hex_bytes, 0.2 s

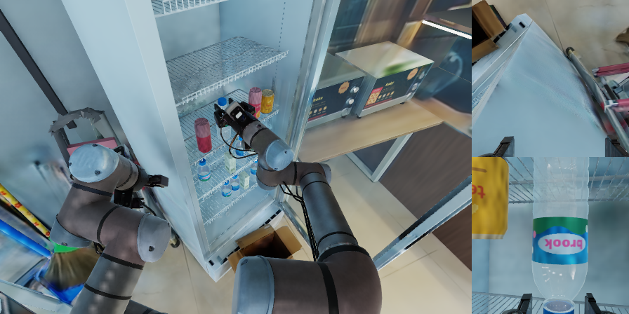R -46 457 680, -54 0 84, -84 0 -54, 54. L -284 594 439, -2 88 48, -100 -2 0, 87. Camera 1666, 0 73 68, 100 1 0

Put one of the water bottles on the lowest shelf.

800800800800800800D93800800800800800800014
